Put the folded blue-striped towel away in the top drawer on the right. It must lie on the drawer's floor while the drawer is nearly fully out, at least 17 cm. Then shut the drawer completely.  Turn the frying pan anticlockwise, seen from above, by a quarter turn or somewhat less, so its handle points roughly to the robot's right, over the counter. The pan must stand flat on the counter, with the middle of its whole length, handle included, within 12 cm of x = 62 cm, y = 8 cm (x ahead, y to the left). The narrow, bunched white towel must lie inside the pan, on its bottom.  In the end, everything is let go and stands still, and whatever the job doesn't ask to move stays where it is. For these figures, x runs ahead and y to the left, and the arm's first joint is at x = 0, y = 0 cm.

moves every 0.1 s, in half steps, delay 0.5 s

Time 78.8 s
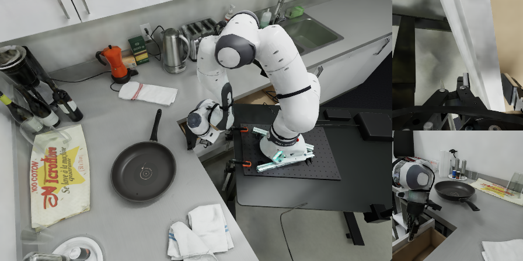C556 R521767419527591530484473595040e532598406

R494446514
R490408503496518506500
R490374494495538512500
R488346477490562521500
R488328468489578528500
R487328446491590531500
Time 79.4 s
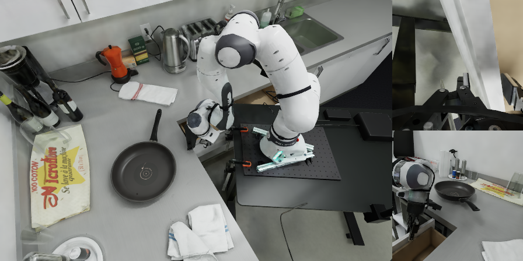C556 R520766418526592530484473595040e535596405

R483338426493596530500
R478358397496598529500
R470376377499602525500
R467392362501604524505
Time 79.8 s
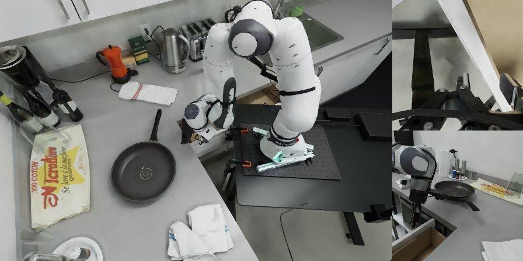C556 R515750411523595519512477597040e546584402

R466402356500606522505
R475416347499606521500
R483428341499606521500
R499446333502600517500
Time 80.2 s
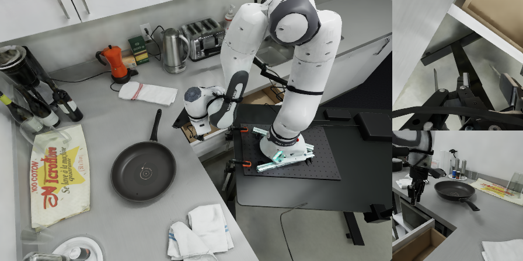C556 R509729394514599506560487579040e564570392

R507460326503594514500
R521480322501590511500
R528492318501588511500
R533504316500586509500
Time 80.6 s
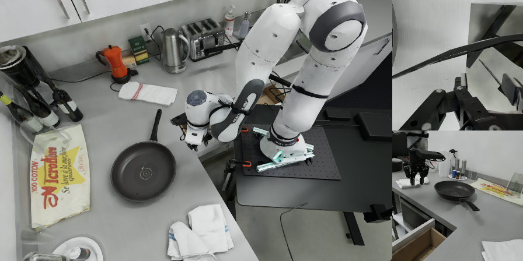C556 R505717369504600501592496538045e576565379

R533510307500586509500
R530514300497584508500e400522501
R522514326493570504500e394524504
R526518315494574501500e378534494
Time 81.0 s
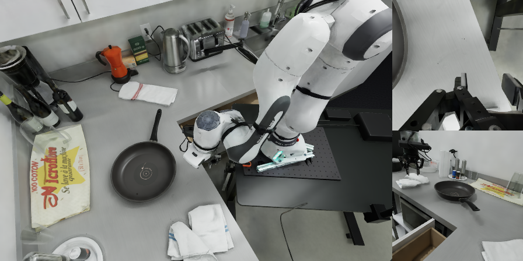C556 R510714342498600503600502496045e583564371

R514518354495560498500e392532489
R515522347499564498500e386542472
R516524335501570497500
R517528324504574498500
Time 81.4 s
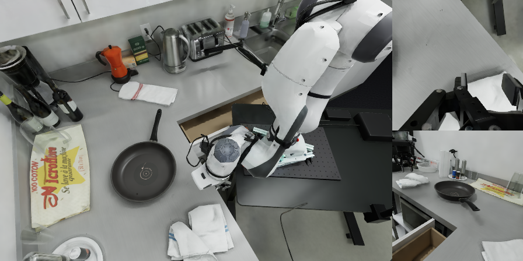C556 R517714318492599506592510462045e579565369

R519530318504574498500
R505530354504560498500
R491530393505548497500
R473526442505530497500
